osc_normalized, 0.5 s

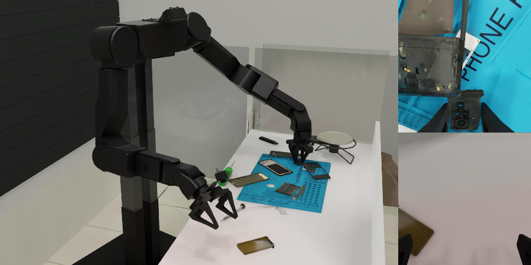R 607 -275 123, 84 -8 -53, 0 -99 15, 99. L 499 469 15, 2 -1 -100, -66 -75 -1, 30. Base. Camera 1217 -1219 797, -56 75 -34, 80 60 0

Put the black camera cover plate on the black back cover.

[0.000, 0.000, 0.000, 0.000, 0.000, 0.000, -0.98, -0.172, 0.049, 0.141, 0.015, 0.041, 0.289, 0.67, 0.001, 0.000, -0.003]
